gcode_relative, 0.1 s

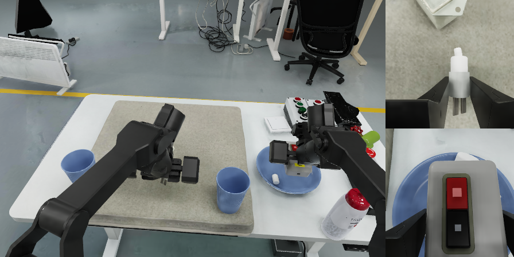R 520 -230 42, 57 1 -82, -2 -100 -2, 65. L 404 144 61, 39 0 -92, 0 -100 0, 18. Camera -1 38 605, 74 6 -67, 9 -100 2

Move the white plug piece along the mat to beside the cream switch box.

T1 G91 G1 X0.4 Y2.2 Z0.2 A0.0 B0.0 C0.2 S55.5
T2 G91 G1 X0.0 Y0.0 Z0.0 A0.0 B0.0 C0.0 S8.2
